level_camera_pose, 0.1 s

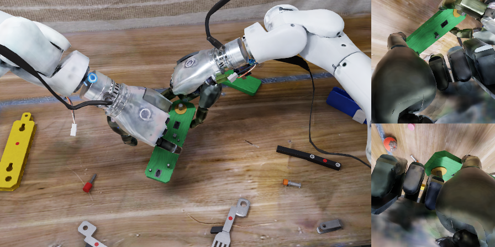R -10 731 524, -19 94 -27, 94 10 -32, 52, tips -15 -129 247, -14 -194 248, 5 -144 145, 30 -140 147, 46 -147 132. L -67 695 444, 8 92 38, 99 -3 -15, 67, tips -53 128 237, -53 207 234, -22 150 141, 1 149 140, 15 160 128. Camera 881, 0 82 57, 100 0 0
R497683381481594473594510468052t500500500i500500500m500500500r500500500l500500500 L483674361508592538599497485067t500500500i500500500m500500500r500500500l500500500

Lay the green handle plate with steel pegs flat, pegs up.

R498683381481594473594509468008 L488672360507590543596505474066
